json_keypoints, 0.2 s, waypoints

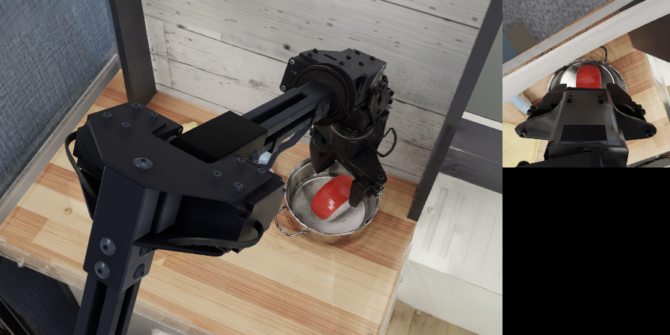R 385 -74 47, 2 -1 -100, -49 -87 0, 49. Camera 5 -133 617, 52 22 -83, 39 -92 0
{"arm": {"points": [382.6, -73.5, 166.6, 401.4, -44.4, 46.7, 368.0, -104.4, 46.6]}}

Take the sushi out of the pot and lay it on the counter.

{"arm": {"points": [382.0, -73.0, 141.9, 398.5, -42.7, 22.0, 366.1, -102.7, 21.7]}}
